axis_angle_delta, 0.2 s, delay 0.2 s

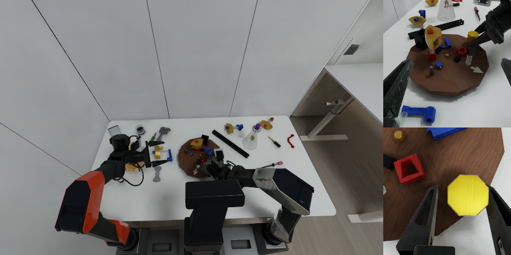R 289 -96 51, 70 4 -71, 6 -100 0, 45. L 298 150 186, 24 -95 -19, -97 -24 1, 91. Camera -75 21 831, 62 0 -79, -3 -100 -2

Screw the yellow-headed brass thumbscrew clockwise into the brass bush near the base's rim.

right position: -0.2 -0.3 0.8; rotation: 0.04 -0.04 1.00 18.4; gripper: 4.6
left position: 0.0 0.0 0.0; gripper: 9.2
